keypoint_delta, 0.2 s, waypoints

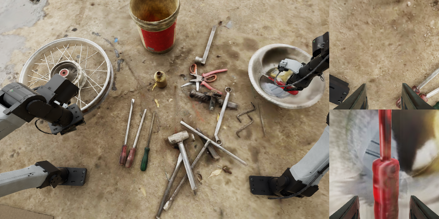R 556 656 335, -1 100 -3, 65 3 76, 51. L -334 579 135, -1 100 -2, 84 1 54, 35. Camera 722, -2 95 32, 100 2 0

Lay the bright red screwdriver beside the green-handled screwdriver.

R500518502499501503505498510 L500500500504500502497500497
